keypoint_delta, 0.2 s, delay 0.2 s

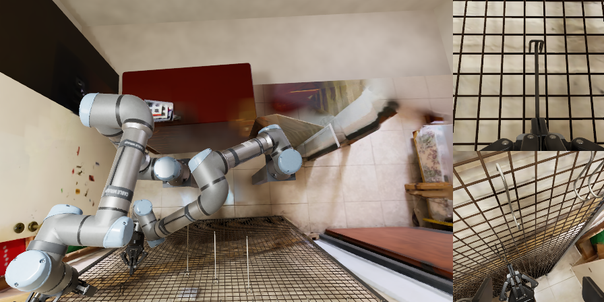R -481 806 -283, -17 89 -42, -94 -1 34, 88. L -435 1128 -338, 3 -25 -97, -100 -1 -3, 4. Camera 2401, 0 98 20, 100 0 0

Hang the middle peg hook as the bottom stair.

R500500500500500500500500500 L498493530506496501497495501
